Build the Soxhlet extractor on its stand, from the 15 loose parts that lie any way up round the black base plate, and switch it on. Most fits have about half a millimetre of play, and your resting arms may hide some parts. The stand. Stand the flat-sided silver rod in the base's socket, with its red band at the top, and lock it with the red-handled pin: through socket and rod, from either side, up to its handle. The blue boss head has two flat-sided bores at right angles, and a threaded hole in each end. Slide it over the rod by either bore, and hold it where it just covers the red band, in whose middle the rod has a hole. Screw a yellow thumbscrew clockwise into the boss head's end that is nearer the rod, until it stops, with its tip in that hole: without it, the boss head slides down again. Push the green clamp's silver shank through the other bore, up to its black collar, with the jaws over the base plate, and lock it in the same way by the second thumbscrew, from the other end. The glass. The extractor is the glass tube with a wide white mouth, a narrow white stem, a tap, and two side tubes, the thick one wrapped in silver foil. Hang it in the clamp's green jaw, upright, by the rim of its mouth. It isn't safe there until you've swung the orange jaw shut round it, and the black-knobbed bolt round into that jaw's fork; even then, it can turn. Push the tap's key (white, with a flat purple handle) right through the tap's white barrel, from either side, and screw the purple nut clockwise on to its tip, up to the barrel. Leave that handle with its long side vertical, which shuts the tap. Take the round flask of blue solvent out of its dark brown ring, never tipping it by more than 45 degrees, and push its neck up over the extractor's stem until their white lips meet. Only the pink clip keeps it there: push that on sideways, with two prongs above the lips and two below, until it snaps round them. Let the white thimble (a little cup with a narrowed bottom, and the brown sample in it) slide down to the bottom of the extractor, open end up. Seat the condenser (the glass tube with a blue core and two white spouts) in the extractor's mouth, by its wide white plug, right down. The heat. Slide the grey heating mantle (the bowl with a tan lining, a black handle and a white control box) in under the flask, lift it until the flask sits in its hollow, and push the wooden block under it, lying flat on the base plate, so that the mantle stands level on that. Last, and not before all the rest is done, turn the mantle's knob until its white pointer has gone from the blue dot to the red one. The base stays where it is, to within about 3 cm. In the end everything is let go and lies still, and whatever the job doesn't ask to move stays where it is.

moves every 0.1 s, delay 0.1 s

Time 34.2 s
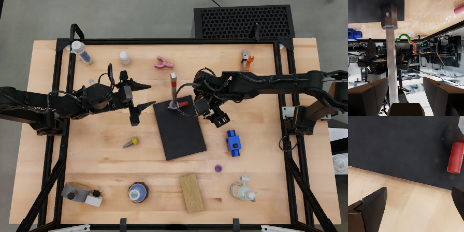C578 R524722305464592487448491585066 L480699313591531527473495596049

R512502491496488495500 L490509506501500506500
R511501491496487496500 L490509505501501506500
R512501492497487496500 L490509505501501506500
R512501491497487496500 L491509505500501506500
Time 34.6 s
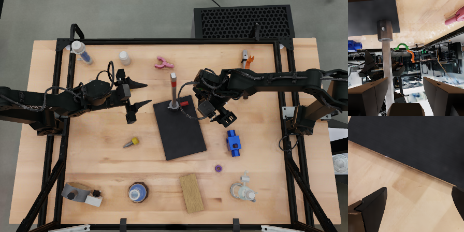C578 R529722301473593477434499575066 L476703315588539527474492596049

R512500490496486497500 L491509505500502507500
R512500490495485498500 L490509505500503508500
R512500490495485498500 L490508505500504508500
R511500490495485498500 L489507504500505508500
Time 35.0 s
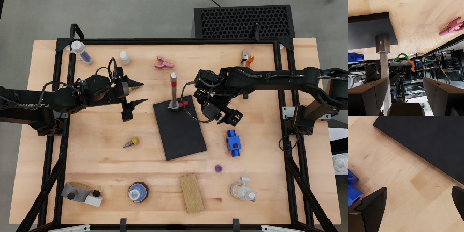C578 R533722297482592466420506560066 L471707317584548524479490597049

R511499490495484499500 L489508503499506509500
R511498490495484500500 L489508504498505508500
R511498490494484501500 L489507505498504507500
R511498489493483501500 L489506505498503507500
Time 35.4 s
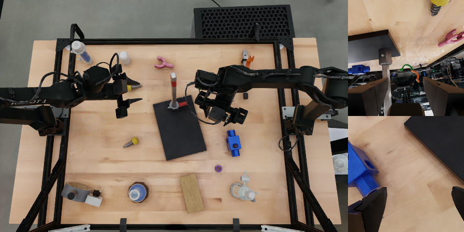C578 R538721293491589456409511541066 L467710319580558517487490599049

R512498489492483501500 L490506506498502506500
R511498489492484502500 L490506507498501505500
R511498489491484503500 L490506506498501504500
R511498489490484503500 L490507506497500504500
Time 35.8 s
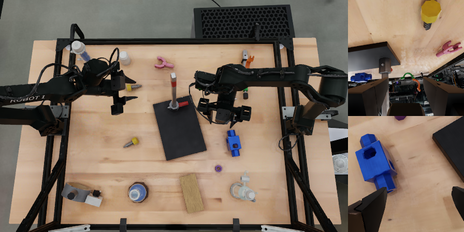C578 R542720289500583445402511518066 L462713321575564513489492599049

R511497490489484503500 L489507506497499504500
R511498489488485504500 L490507506498498504500
R511499490487486505500 L490507506498498504500
R512501490485488504500 L490507507498498503500
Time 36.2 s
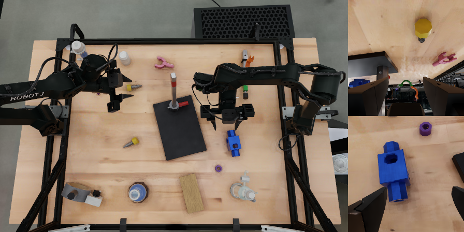C578 R546719285508573432400507495066 L458716323571569512488495599049

R512502491485490504500 L489507507498498503500
R507501494491495502500 L493505503
R506504495493498501500 L494505503498498502500
R506506495492498501500 L494505504498498502500
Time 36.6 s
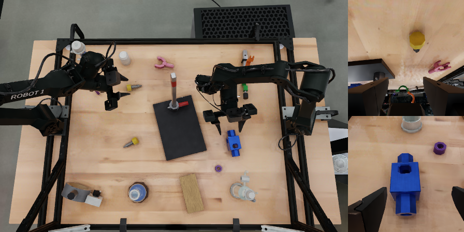C578 R550720282513562423401503486066 L455718325569571512486497599049

R508507495491498501500 L492507504498498502500
R506505495492498501500 L493506503499498502500
R505505495494499500500 L494505503499498502500
R504506496496500500500 L494505504499498502500
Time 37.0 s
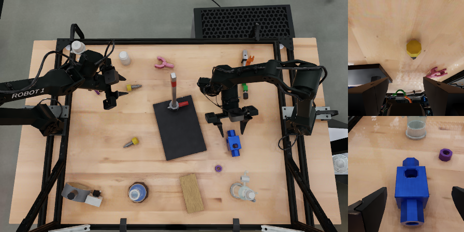C578 R552722280513554417401500484066 L452720327567573513483498599049

R503506496 L494505503499498502500
R503505496498500499500 L495504503
R503504497 L496504502499499501500
R502504497498500500500 L496504501498498501500
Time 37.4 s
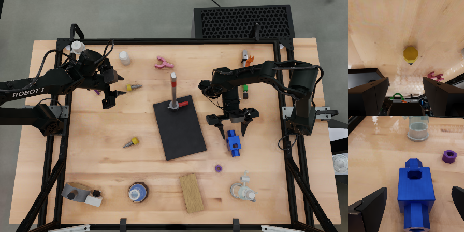C578 R554724279514551415401500484066 L450722328565575513481499598049

R502504497 L497503501
R501502499 L498503502
L498504502500499501500
L498505501
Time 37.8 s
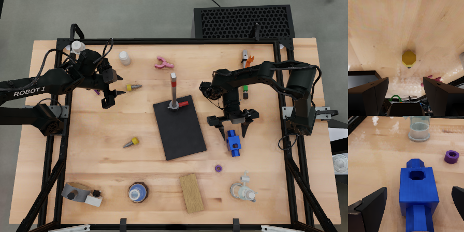C578 R554725278514550414401500484066 L449724329564576513479500598049

L499504501499499501500
L498504502
L499503503499499501500
L499504502
